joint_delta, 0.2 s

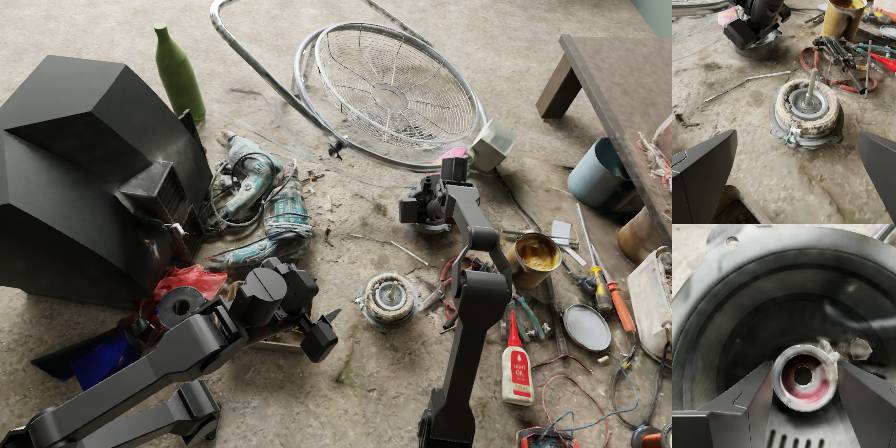R joints -3 129 95 -29 -5 -8, 532 -243 24, 46 6 -88, 12 -99 -1, 32. L joints -48 48 42 -26 0 -1, 195 8 217, 56 -64 -53, -75 -66 1, 71. Camera -85 -18 898, 54 2 -84, 7 -100 3

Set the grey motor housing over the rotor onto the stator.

R495468451523494494468 L500500500500500500499
